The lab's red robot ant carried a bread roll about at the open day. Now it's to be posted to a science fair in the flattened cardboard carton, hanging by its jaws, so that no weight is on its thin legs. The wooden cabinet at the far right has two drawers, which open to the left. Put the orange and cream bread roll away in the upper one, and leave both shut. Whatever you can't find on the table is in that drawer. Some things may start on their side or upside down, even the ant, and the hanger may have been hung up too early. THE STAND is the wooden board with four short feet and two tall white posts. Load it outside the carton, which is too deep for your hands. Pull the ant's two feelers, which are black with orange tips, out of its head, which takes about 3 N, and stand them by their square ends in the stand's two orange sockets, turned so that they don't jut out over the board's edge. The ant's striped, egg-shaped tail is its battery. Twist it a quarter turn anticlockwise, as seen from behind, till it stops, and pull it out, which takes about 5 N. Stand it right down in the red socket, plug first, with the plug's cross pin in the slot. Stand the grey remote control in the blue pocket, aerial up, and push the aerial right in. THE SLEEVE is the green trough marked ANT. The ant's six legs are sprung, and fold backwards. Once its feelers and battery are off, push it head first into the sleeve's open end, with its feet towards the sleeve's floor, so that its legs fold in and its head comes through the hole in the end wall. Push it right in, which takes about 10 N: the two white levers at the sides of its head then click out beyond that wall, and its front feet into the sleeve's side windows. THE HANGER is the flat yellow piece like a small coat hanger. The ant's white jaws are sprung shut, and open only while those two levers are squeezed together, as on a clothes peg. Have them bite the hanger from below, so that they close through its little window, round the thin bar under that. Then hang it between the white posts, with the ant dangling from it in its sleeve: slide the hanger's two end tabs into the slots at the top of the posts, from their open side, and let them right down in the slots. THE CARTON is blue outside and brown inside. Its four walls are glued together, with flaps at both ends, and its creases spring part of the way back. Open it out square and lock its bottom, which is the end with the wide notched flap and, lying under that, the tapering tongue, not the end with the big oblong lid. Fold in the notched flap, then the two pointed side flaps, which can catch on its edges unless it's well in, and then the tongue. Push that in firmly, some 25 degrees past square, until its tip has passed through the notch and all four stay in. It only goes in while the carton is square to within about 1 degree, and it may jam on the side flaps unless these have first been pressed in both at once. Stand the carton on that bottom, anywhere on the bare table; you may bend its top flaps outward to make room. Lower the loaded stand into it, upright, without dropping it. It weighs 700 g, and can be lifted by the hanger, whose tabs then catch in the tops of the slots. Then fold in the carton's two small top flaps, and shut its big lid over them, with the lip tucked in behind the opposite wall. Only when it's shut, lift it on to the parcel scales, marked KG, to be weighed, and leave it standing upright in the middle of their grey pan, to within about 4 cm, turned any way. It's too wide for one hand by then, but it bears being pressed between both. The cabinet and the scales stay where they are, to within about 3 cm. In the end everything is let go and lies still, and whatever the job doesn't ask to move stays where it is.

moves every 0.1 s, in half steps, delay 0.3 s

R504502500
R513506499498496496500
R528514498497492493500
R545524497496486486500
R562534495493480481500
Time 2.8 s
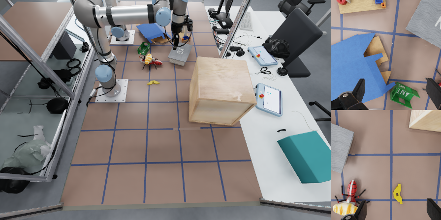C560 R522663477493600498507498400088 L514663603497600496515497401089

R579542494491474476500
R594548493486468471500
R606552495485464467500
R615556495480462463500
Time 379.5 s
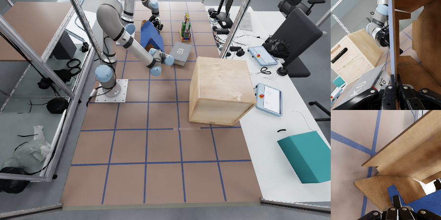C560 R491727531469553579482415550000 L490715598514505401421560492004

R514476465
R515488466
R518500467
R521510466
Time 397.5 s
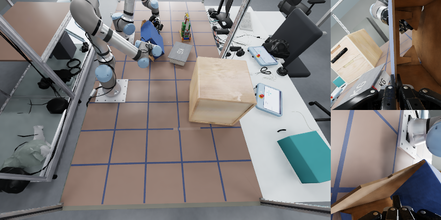C560 R468712539470553579482415550000 L489715598514505401421560492004

R515474462
R514474460
R512480468
R513480467
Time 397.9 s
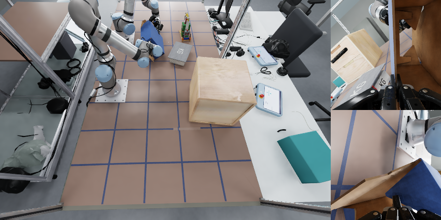C560 R469709535470553579482415550000 L489715598514505401421560492004

R513478467
R514476465
R515476462
R514474460
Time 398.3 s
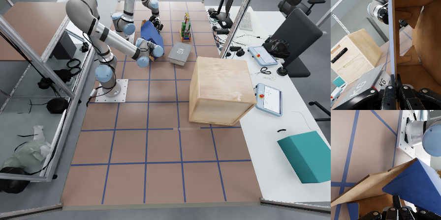C560 R471707531470553579482415550000 L489715598514505401421560492004

R516474459
R516474459
R513480467
R504488467499502498500
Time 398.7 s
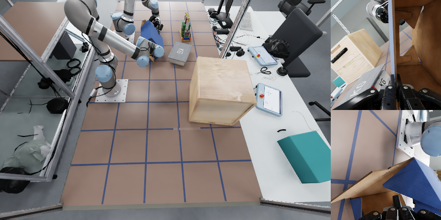C560 R473704527470553579482415550000 L489715598514505401421560492004

R498498463499504498500
R492504460499506498500
R487510458500508500500
R484510457500508500500
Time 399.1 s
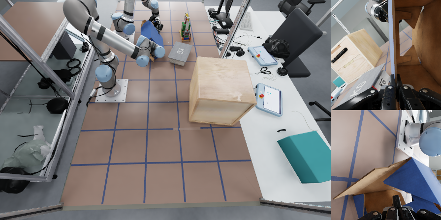C560 R474701522470553579482415550000 L489715598514505401421560492004

R481518465500508500500
R477524473500508500500
R473530480500508500500
R471536485500510500500
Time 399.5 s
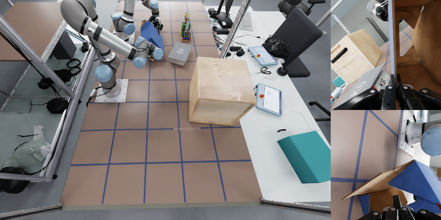C560 R473702518472553580483415550000 L489715598514505401421560492004

R470538488500510500500
R470538488500510500500
R471536489500508500500
R476530491500508500500
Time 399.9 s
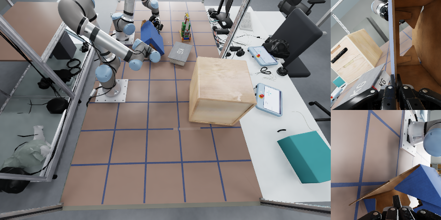C560 R470705515475553581485415551000 L489715598514505401421560492004

R479528492500506500500
R480526494500506500500
R481524493
R481524493500506500500
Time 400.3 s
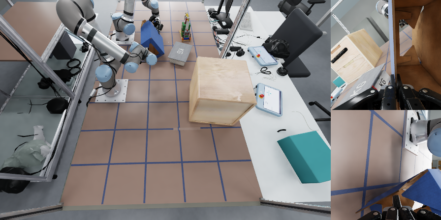C560 R466709514478553582487415552000 L489715598514505401421560492004

R482522495
R484520494
R487518495502504499500
R487516495
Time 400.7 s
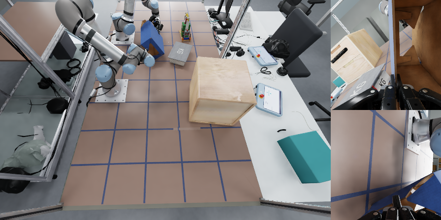C560 R464712513480553582488415552000 L489715598514505401421560492004

R489516494500504500500
R489514496
R489512496
R492512497
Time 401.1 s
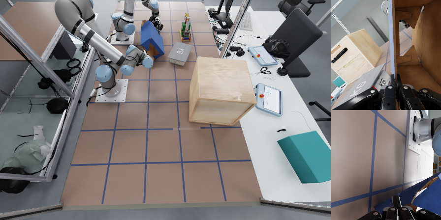C560 R462714512481553583488415552000 L489715598514505401421560492004

R492510497500502500500
R492510497
R494510496
R494508496500502500500
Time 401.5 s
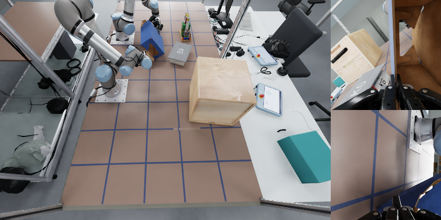C560 R461715512482553583489415552000 L489715598514505401421560492004

R495508498
R495508498
R495508498
R495508498500502500500
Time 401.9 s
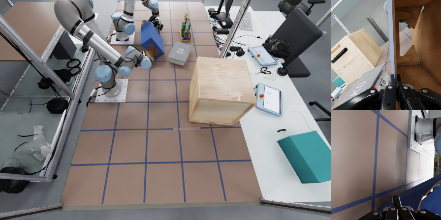C560 R460716512483553583489415552000 L489715598514505401421560492004

R495508498
R495508498
R495508498
R495508498500502500500
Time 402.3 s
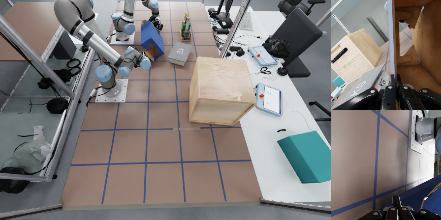C560 R460717511483553583490415552000 L489715598514505401421560492004

R496506497
R496504497
hold
hold
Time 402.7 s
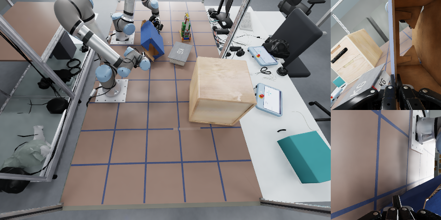C560 R459718511484553583490415552000 L489715598514505401421560492004

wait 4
R501504511500502500500
R500508524
R501512535500504500500
R501514539
R506512541
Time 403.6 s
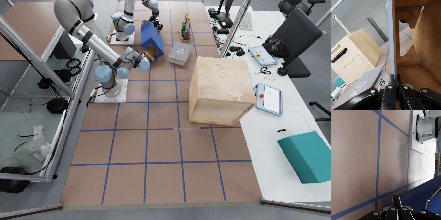C560 R459719511484553583490415552000 L489715598514505401421560492004

R512508541
R514504535
R520498533
R526494532
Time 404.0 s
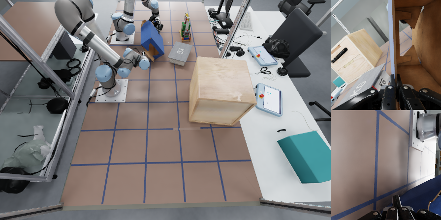C560 R459720515486553583491415553000 L489715598514505401421560492004

R523494525
R528490522
R533486518
R531486514
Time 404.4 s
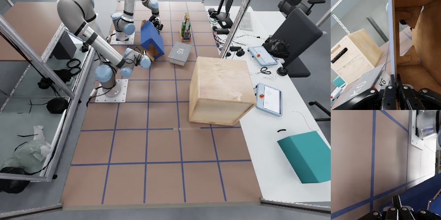C560 R461720519486553583491415553000 L489715598514505401421560492004

R535484512
R537482513
R534484511
R535486514
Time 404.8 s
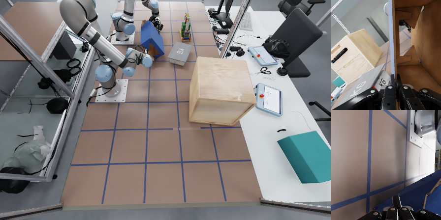C560 R464719521486553583491415553000 L489715598514505401421560492004

R537490518
R533492518
R534496521
R535496523
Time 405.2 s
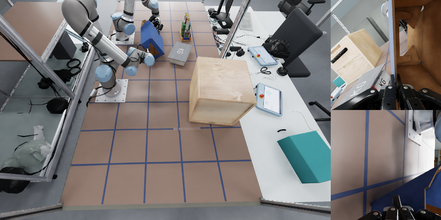C560 R468718523486553583492415553000 L489715598514505401421560492004

R532498520
R532498525
R533498529
R528498527
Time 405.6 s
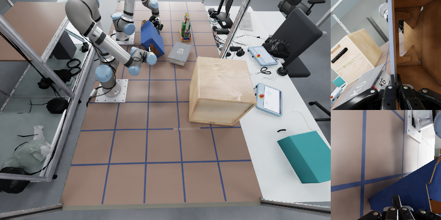C560 R472717525486553583492415553000 L490715598514505401421560492004

R528496531
R527496534
R523496531
R521496535
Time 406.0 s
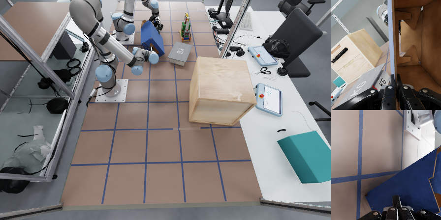C560 R476717528486553583492415553000 L490715598514505401421560492004

R516494539
R513494536
R510494540
R507494543
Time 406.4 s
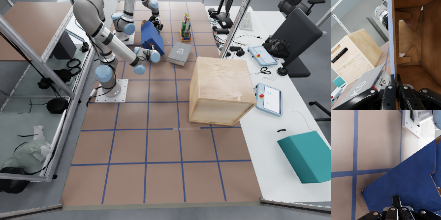C560 R478717532486553583492415553000 L490715598514505401421560492004

R506494537
R502496541
R500498542
R498498538
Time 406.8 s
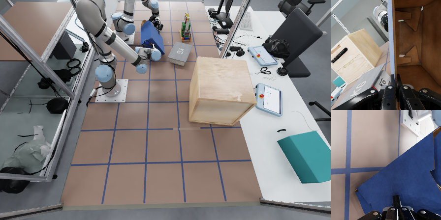C560 R480716536486553583492415553000 L489715598514505401421560492004

R495500537
R495500536
R492500535
R492502535
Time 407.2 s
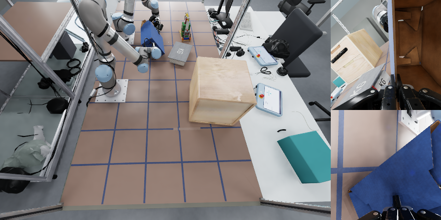C560 R480716540486553583492416553000 L489715598514505401421560492004

R492502526
R495500518
R499494503
R501486488
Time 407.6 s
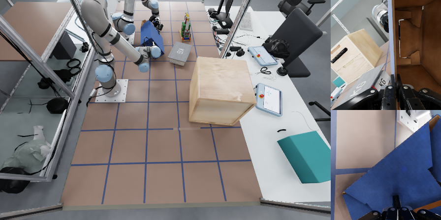C560 R479716544486553583491415553000 L489715598513505401421560492004

R504480476
R506474466
R507472463
R508472461
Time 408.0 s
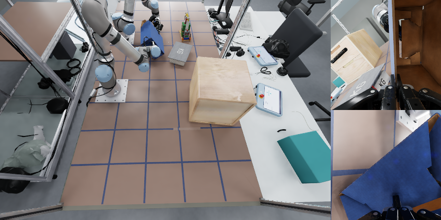C560 R478716545486553583492415553000 L489715598513505401421560492004

R508472461
R508472461
R508472461
R508472461
